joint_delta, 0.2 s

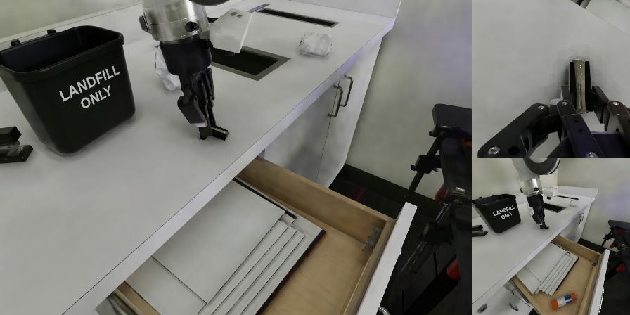R joints 7 43 4 -88 -2 120 -1, 647 126 25, -19 -1 -98, -21 98 3, 28. Camera 433 543 349, 27 -71 -66, -94 -35 -1

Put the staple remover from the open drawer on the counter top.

R505518495529482477501472
